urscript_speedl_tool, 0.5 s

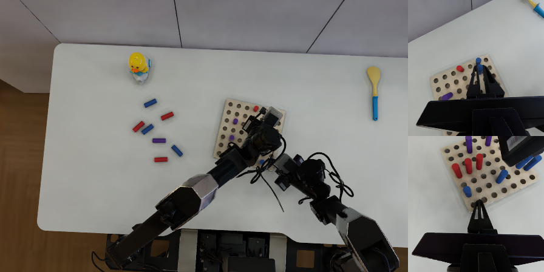R 209 1275 103, -58 64 50, 64 -1 76, 0. L 194 1234 229, 43 63 65, 83 1 -56, 12. Camera 1302, 0 99 14, 100 0 0

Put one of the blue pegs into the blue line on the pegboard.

speedl(in_tool([-0.013, -0.001, 0.004, 0.00, 0.00, 0.00]), a=5) # right
rq_move(255) # right
speedl(in_tool([-0.003, 0.004, 0.004, -0.02, -0.01, 0.00]), a=5) # left
rq_move(255) # left
